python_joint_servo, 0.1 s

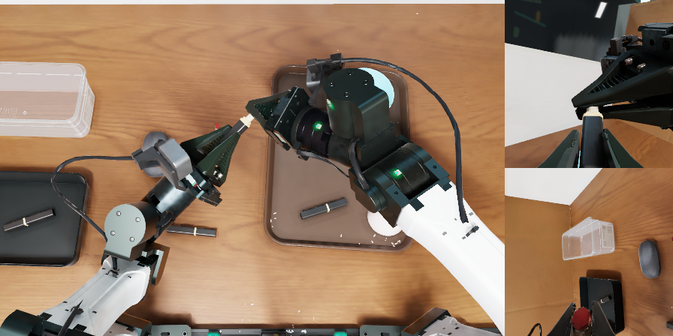R joints 35 79 69 -16 -19 69, 331 37 310, 52 74 -43, -8 -46 -88, 9. L joints -19 73 14 79 29 -21, 292 74 298, 64 -70 31, -76 -63 16, 14. Camera 26 42 908, 34 0 -94, 0 -100 0
right.servo_j([0.604, 1.387, 1.200, -0.276, -0.331, 1.212])
right.gripper.move(0.009)
left.servo_j([-0.327, 1.269, 0.249, 1.373, 0.498, -0.369])
left.gripper.move(0.014)

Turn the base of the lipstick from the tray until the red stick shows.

right.gripper.move(0.003)
left.servo_j([-0.335, 1.284, 0.246, 1.377, 0.461, 0.341])
left.gripper.move(0.000)
